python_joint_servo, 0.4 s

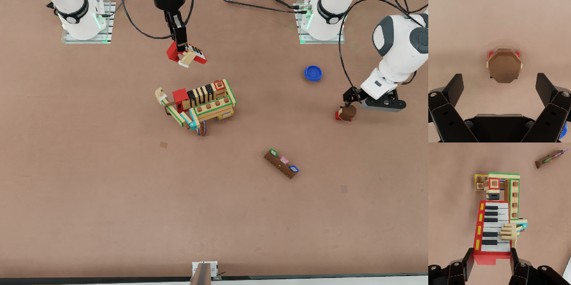R joints 60 -3 -6 -105 -11 113 -52, 384 -64 408, 23 7 -97, 92 33 24, 50. L joints -16 -3 22 -152 3 152 9, 436 565 112, 5 2 -100, -12 -99 -2, 88. Camera 885 16 1050, -32 2 -95, 1 100 2
right.servo_j([1.050, -0.051, -0.103, -1.840, -0.197, 1.974, -0.911])
right.gripper.move(0.050)
left.servo_j([-0.277, -0.051, 0.381, -2.647, 0.061, 2.649, 0.155])
left.gripper.move(0.088)

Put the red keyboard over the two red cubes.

right.servo_j([1.079, -0.060, -0.076, -1.894, -0.341, 2.082, -1.158])
right.gripper.move(0.009)
left.servo_j([-0.288, -0.004, 0.380, -2.643, 0.010, 2.644, 0.219])
